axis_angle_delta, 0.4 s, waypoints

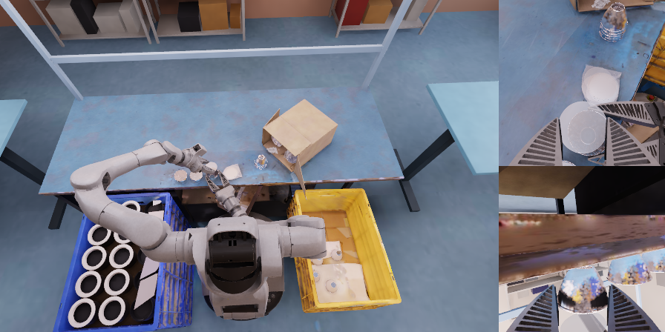R 500 137 45, 87 49 -4, -49 87 11, 68. L 519 149 109, 26 -43 -86, -86 -51 -1, 58. Camera -176 -38 1318, 50 -2 -87, -4 -100 0

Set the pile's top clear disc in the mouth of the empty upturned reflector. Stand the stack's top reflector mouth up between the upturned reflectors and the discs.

right position: -0.1 0.1 -0.9; rotation: -0.87 -0.47 0.15 6.6; gripper: 6.4
left position: -0.9 0.0 -1.8; rotation: -0.10 0.99 0.10 0.4; gripper: 5.4
